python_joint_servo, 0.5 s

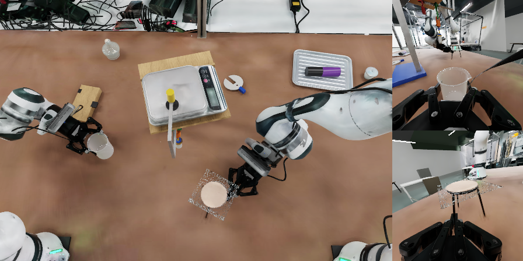R joints 10 33 26 -133 65 119 -148, 197 -98 59, -68 64 -36, 72 67 -16, 6. L joints 26 39 -17 -122 -44 99 159, 374 375 61, -44 -86 -25, -89 45 0, 68. Camera 3 0 1023, 42 2 -91, 3 -100 -1
right.servo_j([0.179, 0.568, 0.453, -2.328, 1.138, 2.079, -2.586])
right.gripper.move(0.006)
left.servo_j([0.449, 0.687, -0.289, -2.138, -0.766, 1.728, 2.780])
left.gripper.move(0.068)

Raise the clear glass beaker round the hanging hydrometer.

right.gripper.move(0.000)
left.servo_j([0.462, 0.676, -0.301, -2.165, -0.774, 1.736, 2.785])
left.gripper.move(0.028)
